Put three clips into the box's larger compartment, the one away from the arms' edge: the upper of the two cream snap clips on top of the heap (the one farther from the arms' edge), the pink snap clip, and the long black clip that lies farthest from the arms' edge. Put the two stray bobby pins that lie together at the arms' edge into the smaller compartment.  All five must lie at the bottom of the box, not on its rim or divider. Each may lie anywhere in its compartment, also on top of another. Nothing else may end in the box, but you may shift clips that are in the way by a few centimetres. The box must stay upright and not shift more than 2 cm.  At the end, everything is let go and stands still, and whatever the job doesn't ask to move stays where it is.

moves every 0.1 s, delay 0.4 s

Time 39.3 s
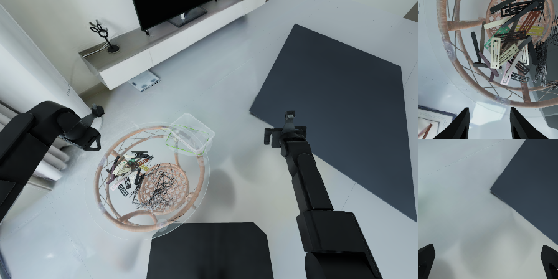C559 R576643348509555583599486499099e579608231 L404634319499600500592501460037e390576242

R500522502e507559500 L504529495e484541498
R500526502e507563500 L505533495e485545498
R500523502e507560500 L505531496e485543498
R500528502e507564500 L504535495e485547498
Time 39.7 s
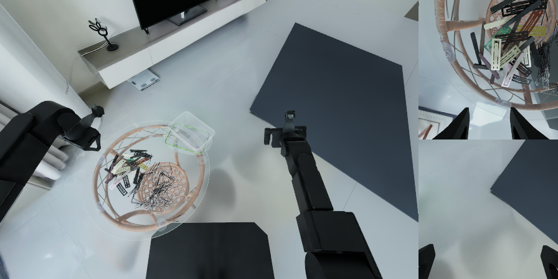C559 R576642348509555583599486499099e579608231 L403634319498600500591502460037e390576242

R500525502e507561500 L504531496e485543498
R500529502e507565500 L504535495e484547498
R500525502e507562500 L504532496e485544498
R500523502e507559500 L505529495e484541498
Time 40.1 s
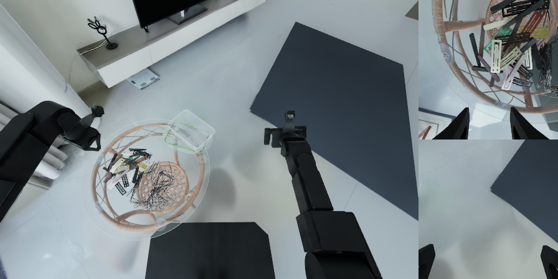C559 R576642348509555583599486499099e579608231 L404634319499600500592501460037e390576242

R500526502e507563500 L505533495e484545498
R500523502e507559500 L505531496e485543498
R500527502e507564500 L504535495e485547498
R500524502e507561500 L504531496e485543498
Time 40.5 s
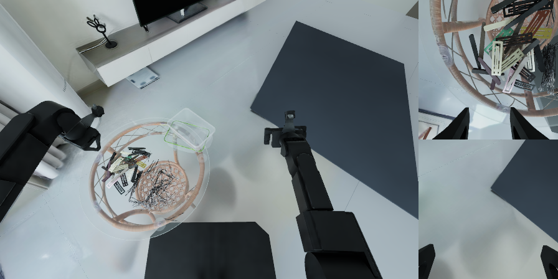C559 R576643348509555583599486499099e579608231 L403634319499600500592501460037e390576242

R500528502e507565500 L504535495e484547498
R500525502e507562500 L505532496e485544498
R500522502e507559500 L505529495e484541498
R500526502e507563500 L505533495e484545498
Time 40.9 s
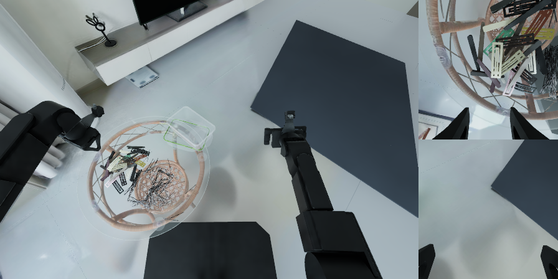C559 R576643348509555583599486499099e579608231 L403634319499600500592501460037e390576242

R500523502e507560500 L505530496e485543498
R500528502e507564500 L504534495e485547498
R500525502e507561500 L504531496e485543498
R500528502e507565500 L504535496e485547498
